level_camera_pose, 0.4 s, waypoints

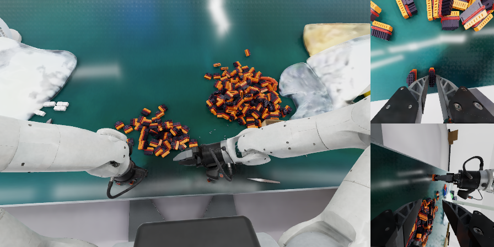R -19 631 202, -91 41 -5, -41 -91 -2, 44. L -196 675 145, -1 100 -1, 99 0 -12, 13. Camera 713, 0 88 48, 100 0 0
R495658301409541495459409498044 L451669286499600499599500488013

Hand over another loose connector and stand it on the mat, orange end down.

L451670287500600499599500488007
